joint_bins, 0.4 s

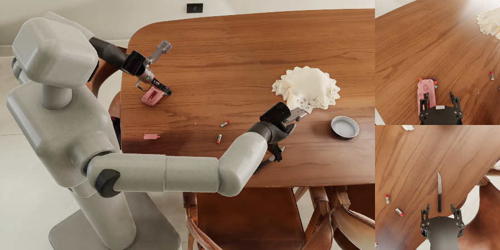R joints 85 39 -104 -56 133 57 -35, 564 -313 87, 18 0 -98, -3 -100 0, 69. L joints -68 55 94 -111 -129 6 63, 444 201 70, 47 1 -88, 21 -97 10, 71. Camera -85 -644 1162, 37 46 -81, 78 -62 0

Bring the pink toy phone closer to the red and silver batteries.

128 128 128 128 128 128 128 254 115 131 147 128 114 122 141 253
